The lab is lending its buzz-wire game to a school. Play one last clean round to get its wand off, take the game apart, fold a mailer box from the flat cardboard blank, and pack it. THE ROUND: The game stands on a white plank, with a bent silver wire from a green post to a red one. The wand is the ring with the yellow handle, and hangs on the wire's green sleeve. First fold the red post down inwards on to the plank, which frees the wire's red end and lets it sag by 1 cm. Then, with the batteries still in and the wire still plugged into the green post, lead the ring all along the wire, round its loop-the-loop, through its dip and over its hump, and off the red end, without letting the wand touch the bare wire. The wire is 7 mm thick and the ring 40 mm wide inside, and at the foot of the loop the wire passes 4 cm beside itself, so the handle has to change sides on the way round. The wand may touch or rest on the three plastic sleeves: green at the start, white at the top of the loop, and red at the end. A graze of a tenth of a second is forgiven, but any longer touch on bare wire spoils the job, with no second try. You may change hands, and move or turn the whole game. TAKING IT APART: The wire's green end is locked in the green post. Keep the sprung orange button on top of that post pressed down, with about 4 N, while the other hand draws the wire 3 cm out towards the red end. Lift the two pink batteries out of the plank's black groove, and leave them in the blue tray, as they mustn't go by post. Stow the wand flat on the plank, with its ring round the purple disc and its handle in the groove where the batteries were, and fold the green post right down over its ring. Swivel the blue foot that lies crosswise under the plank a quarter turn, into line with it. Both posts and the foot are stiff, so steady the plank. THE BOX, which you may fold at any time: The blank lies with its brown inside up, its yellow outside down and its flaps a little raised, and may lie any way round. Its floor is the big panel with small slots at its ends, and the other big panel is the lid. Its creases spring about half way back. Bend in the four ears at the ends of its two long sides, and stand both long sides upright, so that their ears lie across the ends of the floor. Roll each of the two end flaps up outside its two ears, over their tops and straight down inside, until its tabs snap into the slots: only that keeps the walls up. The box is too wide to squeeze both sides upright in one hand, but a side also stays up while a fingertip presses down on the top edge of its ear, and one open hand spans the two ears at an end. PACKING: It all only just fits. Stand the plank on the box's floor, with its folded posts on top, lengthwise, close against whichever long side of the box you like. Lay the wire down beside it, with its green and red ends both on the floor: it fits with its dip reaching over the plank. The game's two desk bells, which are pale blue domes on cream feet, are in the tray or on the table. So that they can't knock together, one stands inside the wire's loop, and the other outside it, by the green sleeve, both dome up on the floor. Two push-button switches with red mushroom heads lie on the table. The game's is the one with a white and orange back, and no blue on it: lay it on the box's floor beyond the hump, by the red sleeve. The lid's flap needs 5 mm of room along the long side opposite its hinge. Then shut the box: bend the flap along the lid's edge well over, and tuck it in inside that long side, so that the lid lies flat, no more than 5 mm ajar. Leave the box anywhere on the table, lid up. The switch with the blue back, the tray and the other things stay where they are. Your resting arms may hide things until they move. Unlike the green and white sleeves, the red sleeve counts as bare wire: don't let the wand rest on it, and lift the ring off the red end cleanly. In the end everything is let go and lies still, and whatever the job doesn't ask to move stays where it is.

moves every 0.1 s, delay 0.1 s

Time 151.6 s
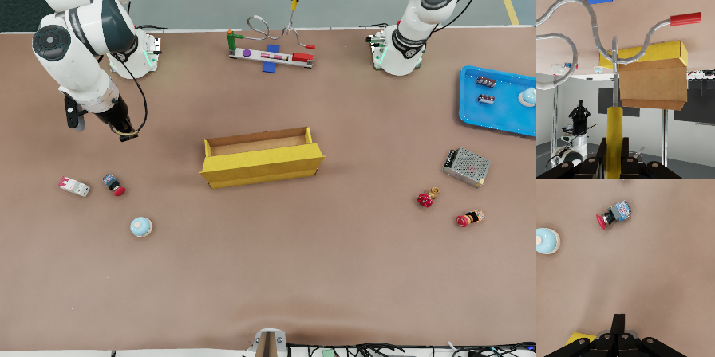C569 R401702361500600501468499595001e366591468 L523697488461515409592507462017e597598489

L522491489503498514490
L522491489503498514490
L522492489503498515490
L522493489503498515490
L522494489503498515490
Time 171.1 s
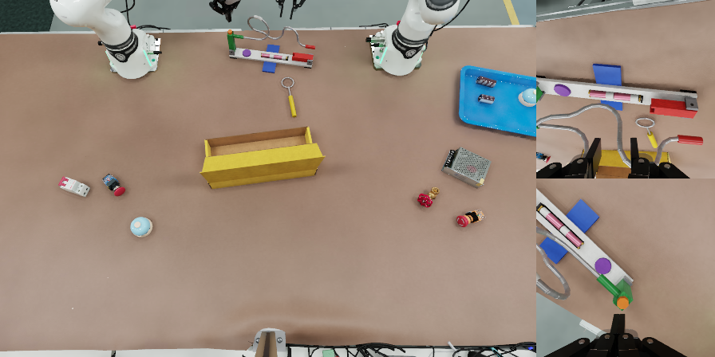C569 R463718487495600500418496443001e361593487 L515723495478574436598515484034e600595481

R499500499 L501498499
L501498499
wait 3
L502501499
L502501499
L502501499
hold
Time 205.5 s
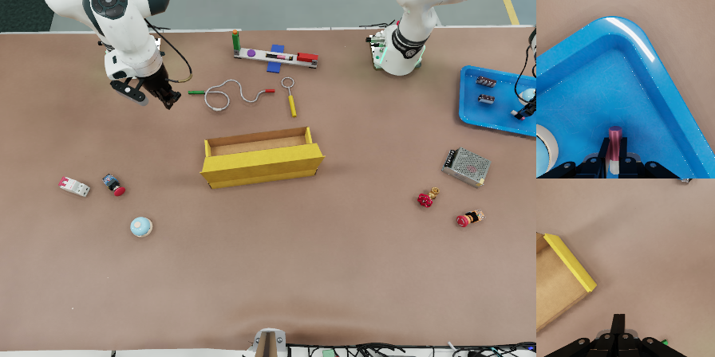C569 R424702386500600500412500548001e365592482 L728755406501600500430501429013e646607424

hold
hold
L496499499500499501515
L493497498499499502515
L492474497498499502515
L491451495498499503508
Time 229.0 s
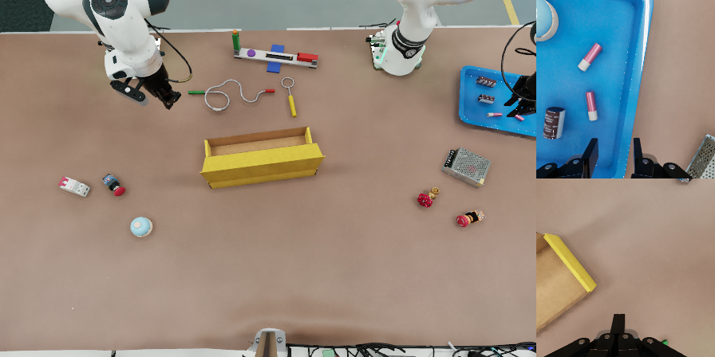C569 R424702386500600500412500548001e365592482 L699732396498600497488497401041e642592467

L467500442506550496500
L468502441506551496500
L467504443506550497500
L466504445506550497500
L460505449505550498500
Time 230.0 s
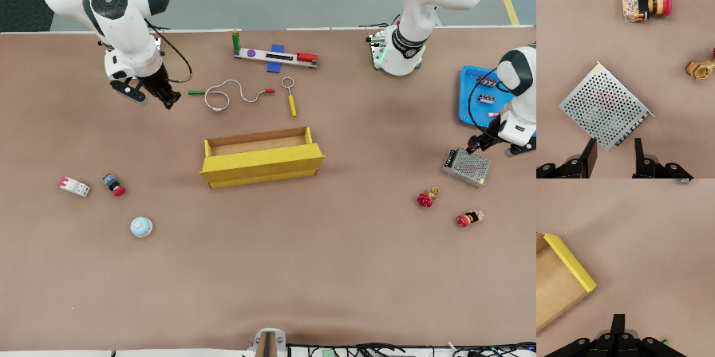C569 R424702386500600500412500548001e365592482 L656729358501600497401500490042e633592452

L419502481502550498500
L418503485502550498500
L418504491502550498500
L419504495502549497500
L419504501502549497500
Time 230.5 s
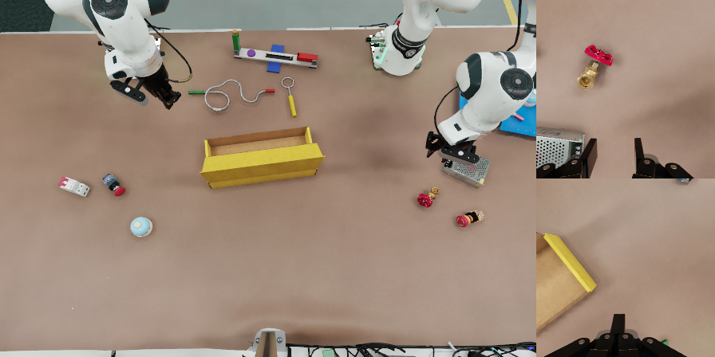C569 R424702386500600500412500548001e365592482 L626729354500600497411501545042e629592451

L419505505502550497500
L419506510502550497500
L420507514502550497500
L420508519502550497500
L420509523502550497500
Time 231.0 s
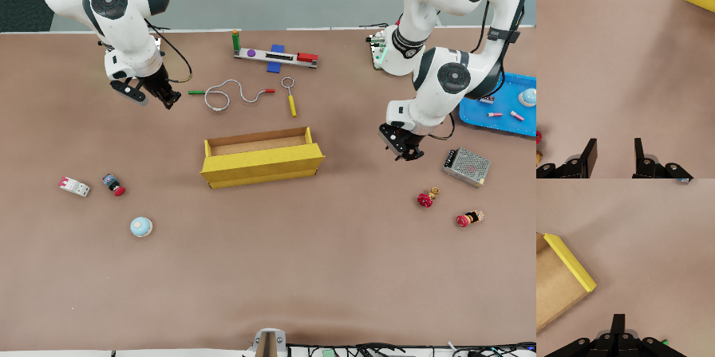C569 R424702386500600500412500548001e365592482 L591729360499600497461502592042e623592452

L421508528502550497500
L422508533501550497500
L427506538501550497500
L431505542500550497500
L438505544500550497500
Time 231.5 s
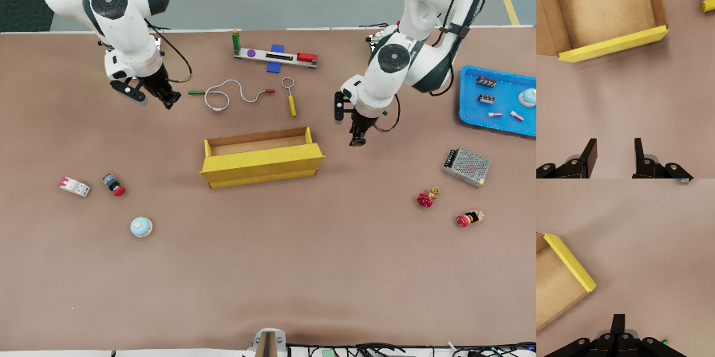C569 R424702386500600500412500548001e365592482 L561728374498600497523503597042e618592454

L444506546500551497500
L451506549500551498500
L455507553500551498500
L458508558501551498500
L458509562501550498500
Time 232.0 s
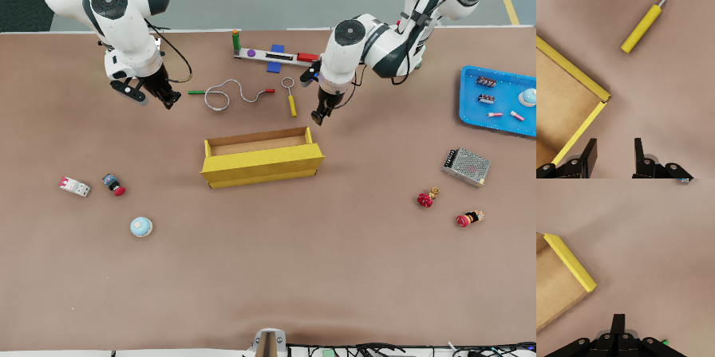C569 R424702386500600500412500548001e365592482 L540729394498600498577503564042e614592457

L457509562501550498500
L455510562501549498500
L458518562501536498500
L460527563502523498500
L472527544502512498500
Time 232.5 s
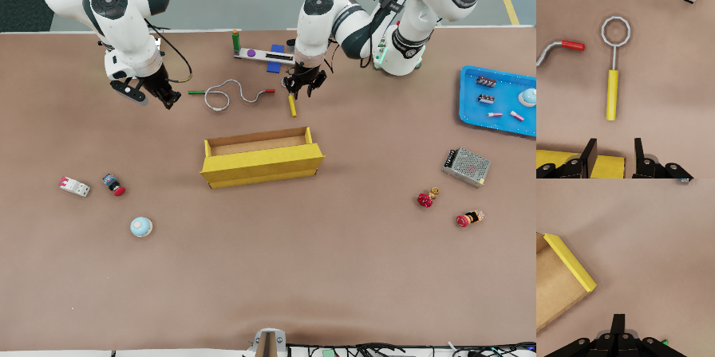C569 R424702386500600500412500548001e365592482 L524730418497600498599503516042e611592460

L483524524502506498500
L492518507
L495512499
L496509498
L496508498
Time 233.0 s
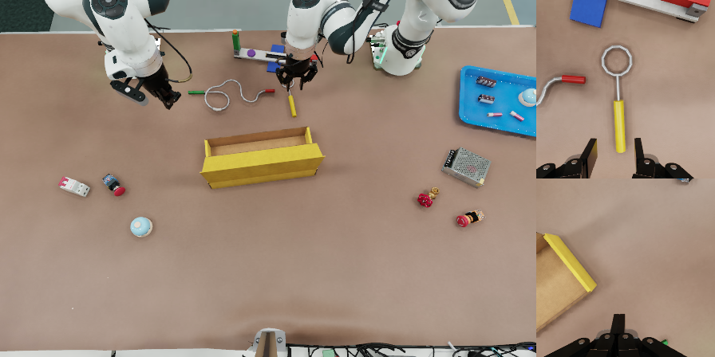C569 R424702386500600500412500548001e365592482 L521734424498600499599502511042e607593459

L496508498
L495507499
L496505500
L497502501
hold
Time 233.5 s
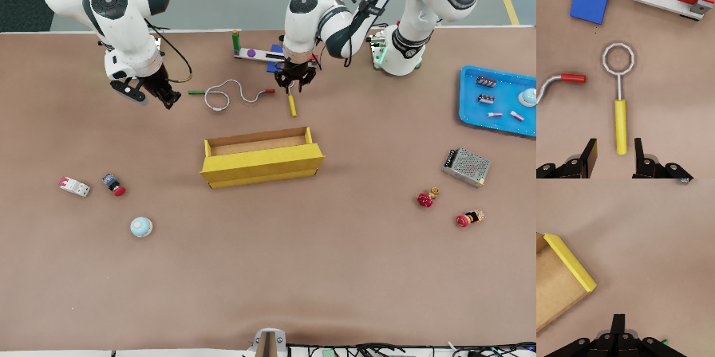C569 R424702386500600500412500548001e365592482 L520737423499600500599501511042e605594458

L501498501
L502497501
L503497501
L503497501
L503497501
L503497501
L503497501
L503497501
L503497501
L503498501
L502499501
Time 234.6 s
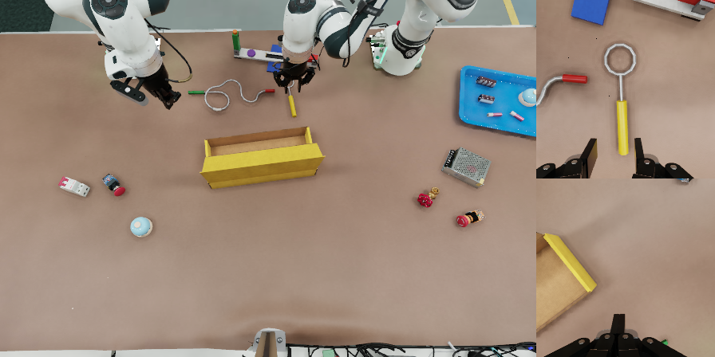C569 R424702386500600500412500548001e365592482 L520736423499600500599501511042e604594458

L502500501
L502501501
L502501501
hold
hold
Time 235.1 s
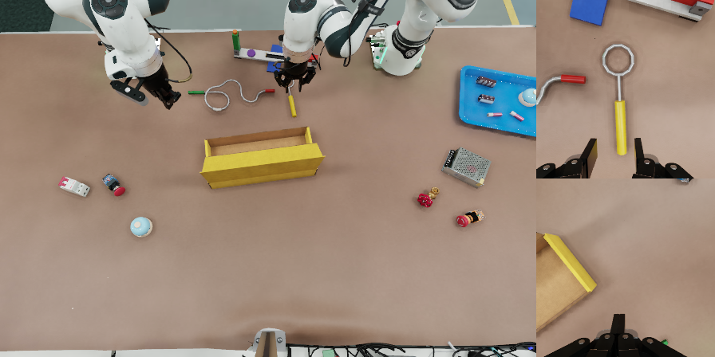C569 R424702386500600500412500548001e365592482 L520736424500600500599500511042e604594458

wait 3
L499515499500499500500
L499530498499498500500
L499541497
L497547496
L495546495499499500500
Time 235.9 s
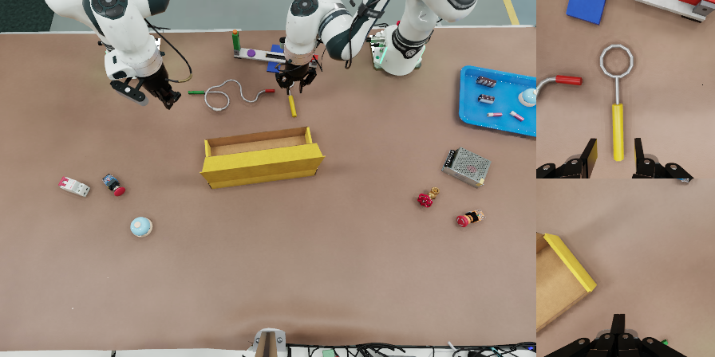C569 R424702386500600500412500548001e365592482 L521742425499600501599501514042e602595457

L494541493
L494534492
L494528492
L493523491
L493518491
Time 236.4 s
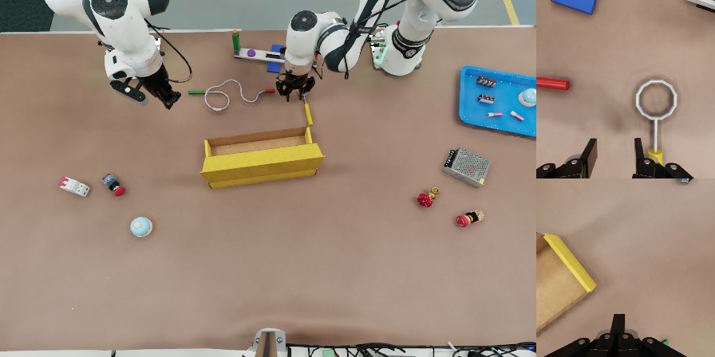C569 R424702386500600500412500548001e365592482 L522752425498600501599501515042e595599453

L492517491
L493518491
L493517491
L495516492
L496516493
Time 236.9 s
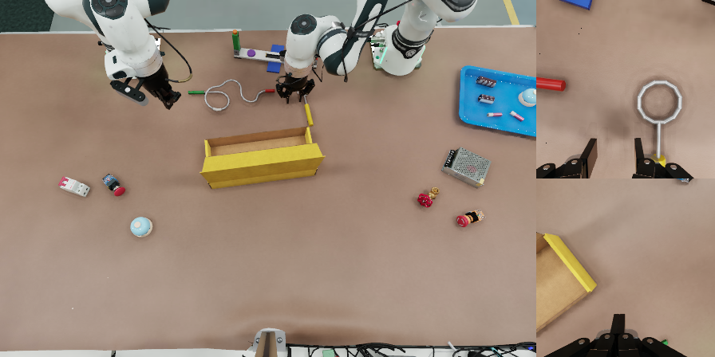C569 R424702386500600500412500548001e365592482 L522754425498600501599501515042e593600451

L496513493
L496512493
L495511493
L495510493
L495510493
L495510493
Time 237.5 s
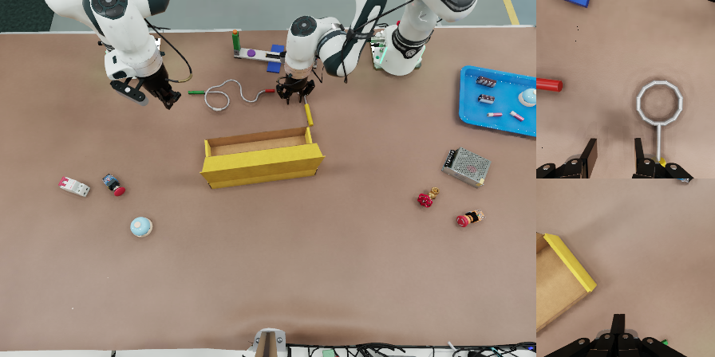C569 R424702386500600500412500548001e365592482 L522756425498600501599501515042e591601451

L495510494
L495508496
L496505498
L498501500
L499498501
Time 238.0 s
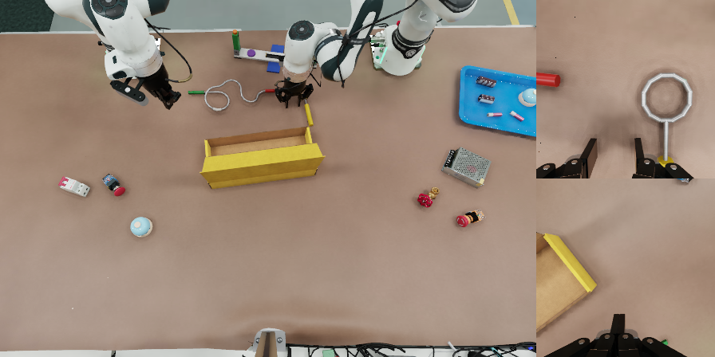C569 R424702386500600500412500548001e365592482 L521759423499600500599501514042e589602449

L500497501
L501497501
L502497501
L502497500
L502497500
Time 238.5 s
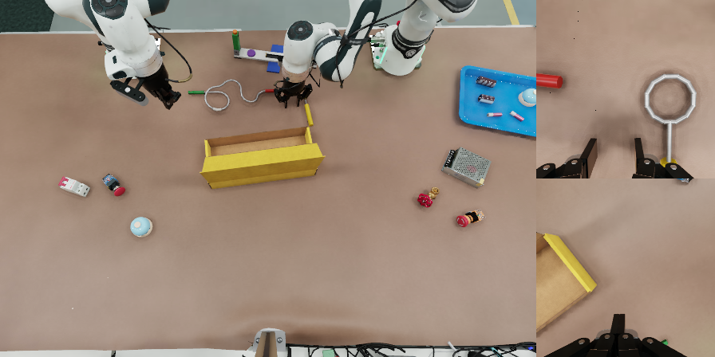C569 R424702386500600500412500548001e365592482 L520759423499600499599501514042e589603449

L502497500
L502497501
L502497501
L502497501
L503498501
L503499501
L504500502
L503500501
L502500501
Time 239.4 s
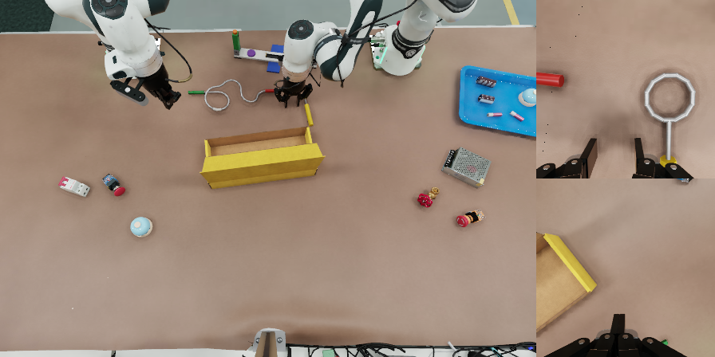C569 R424702386500600500412500548001e365592482 L520758423499600499599502514042e589602449

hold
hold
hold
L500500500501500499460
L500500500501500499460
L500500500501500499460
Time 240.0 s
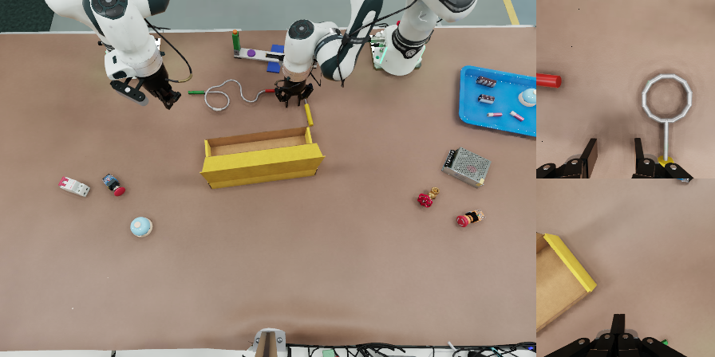C569 R424702386500600500412500548001e365592482 L521758423499600499599501514027e589602449

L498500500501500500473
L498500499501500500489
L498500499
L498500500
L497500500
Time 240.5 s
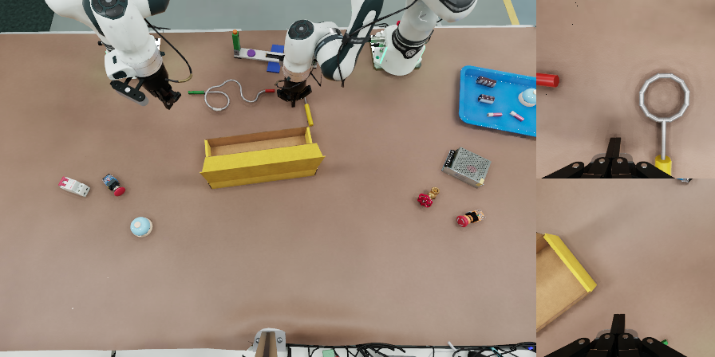C569 R424702386500600500412500548001e365592482 L521758423500600500599500514000e589602449

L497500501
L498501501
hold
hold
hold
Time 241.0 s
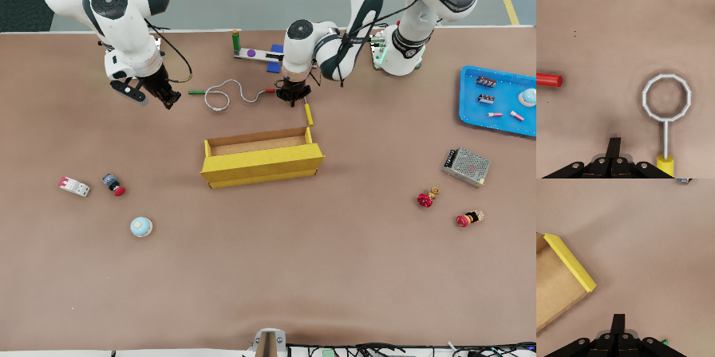C569 R424702386500600500412500548001e365592482 L521758423500600500599500514000e590602449

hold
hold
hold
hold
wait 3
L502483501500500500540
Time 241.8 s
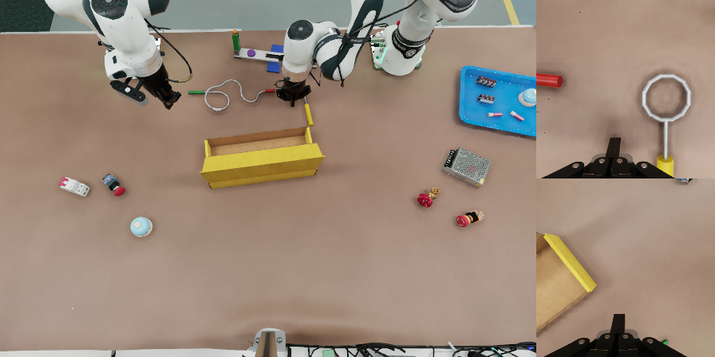C569 R424702386500600500412500548001e365592482 L521758423500600500599500514000e591601450

L505464501500500500540
L514460492499500501540
L524459481498500503529
L536472474498500502517
L545485474
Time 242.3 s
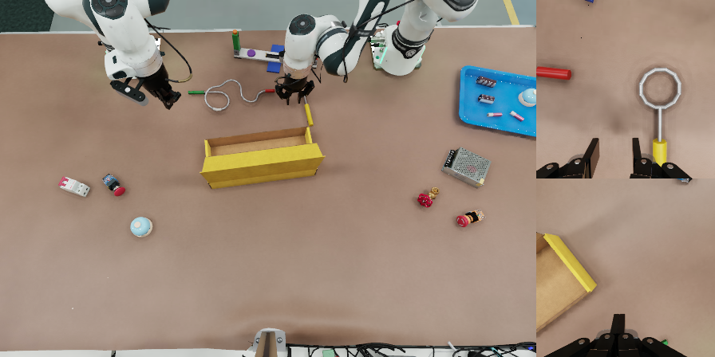C569 R424702386500600500412500548001e365592482 L523749419498600501599501514041e596599451

L545494478
L534504485
L521510490
L511509495498500501500
L504511498
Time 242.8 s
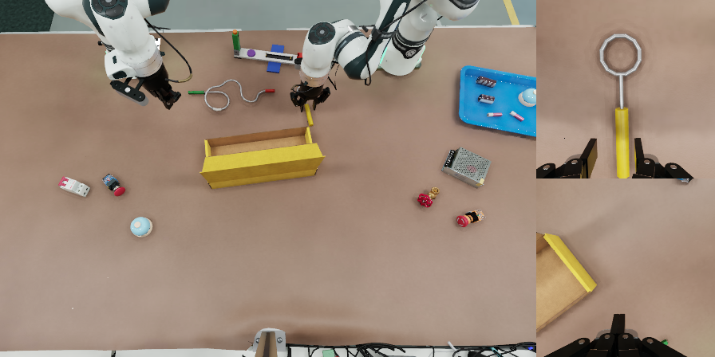C569 R424702386500600500412500548001e365592482 L535751413500600501599500514042e600597451

L501513498
L499514498
L499513498
L499512497
L499511496497500501500
